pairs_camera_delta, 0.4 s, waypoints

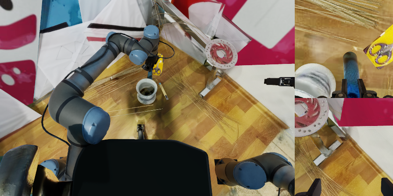R 552 -71 633, 3 -13 99, 100 2 -2, 88. L 20 -193 981, 0 38 93, 71 -65 26, 18. Camera 986, 0 -37 -93

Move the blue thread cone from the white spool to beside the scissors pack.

L: position x=+0 y=+2 z=+5 rotation rx=-0.1 ry=+0.0 rz=+0.0 grip=-18
